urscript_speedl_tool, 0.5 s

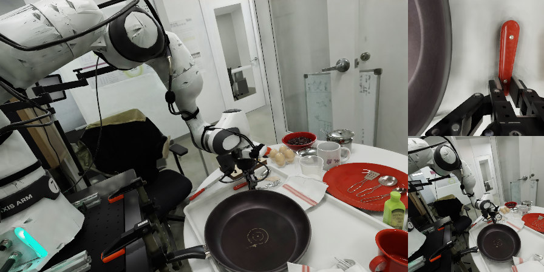R 58 529 689, 0 100 -1, -14 1 99, 15. Camera 548, -10 34 93, 96 27 0

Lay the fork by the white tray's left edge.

speedl(in_tool([0.140, 0.064, -0.109, 0.00, 0.00, -0.12]), a=5)
rq_move(255)
